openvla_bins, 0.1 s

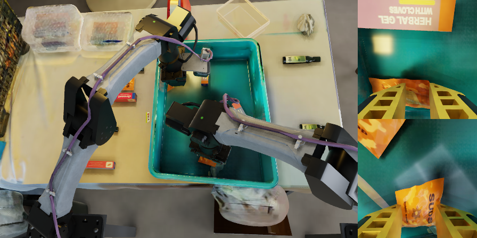R 87 91 848, 12 36 92, 90 35 -25, 33. L 4 -126 935, 23 31 92, -4 95 -31, 23. Camera 846, -12 -35 -93

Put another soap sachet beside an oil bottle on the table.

127 127 126 128 128 128 83 128 126 124 128 128 128 61
